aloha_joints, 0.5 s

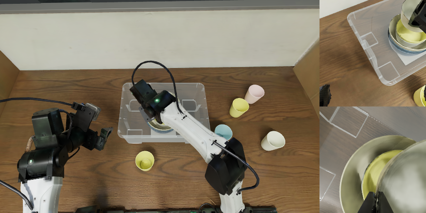R joints 41 117 110 -58 17 8, 405 29 176, 47 3 -88, 43 -88 20, 4. L joints 7 60 67 -53 28 26, 289 214 287, 67 -37 -64, -48 -88 0, 92. Camera 21 20 883, 49 -2 -87, -3 -100 1
[0.130, 1.047, 1.166, -0.919, 0.493, 0.454, 0.99, 0.714, 2.044, 1.912, -1.019, 0.288, 0.132, 0.04]

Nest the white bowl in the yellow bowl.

[0.130, 1.047, 1.166, -0.919, 0.493, 0.454, 1.00, 0.718, 2.080, 1.810, -0.943, 0.266, 0.109, 0.00]
